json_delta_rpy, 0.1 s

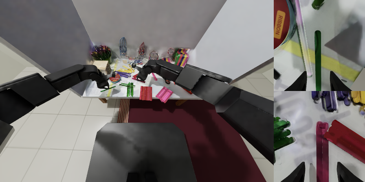R 632 5 33, 17 39 -91, 92 -38 1, 42. L 548 252 35, 7 -15 -99, -91 -41 0, 31. Base. Camera 219 26 528, 51 0 -86, 0 -100 0

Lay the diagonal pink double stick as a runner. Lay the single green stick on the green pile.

{"right": {"position": {"x": 0.9, "y": 0.8, "z": -1.1}, "rotation": {"roll": 0.2, "pitch": -0.3, "yaw": 0.3}}, "left": {"position": {"x": 1.5, "y": 0.9, "z": -1.1}, "rotation": {"roll": 0.2, "pitch": -0.4, "yaw": -0.1}}}
